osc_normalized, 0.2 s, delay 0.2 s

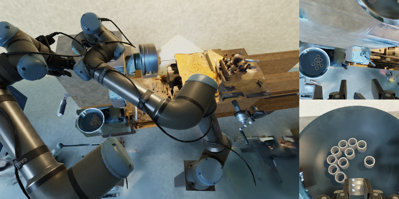R 608 280 1279, 52 26 -82, 24 -96 -15, 23. L 399 347 1311, 30 -21 -93, 31 -90 31, 39. Camera -93 -41 1917, 49 3 -87, 2 -100 -2

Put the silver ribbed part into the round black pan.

[-0.088, -0.012, 0.063, 0.223, -0.048, 0.011, 1.00, 0.035, -0.033, 0.056, -0.107, 0.052, 0.098, 0.08]
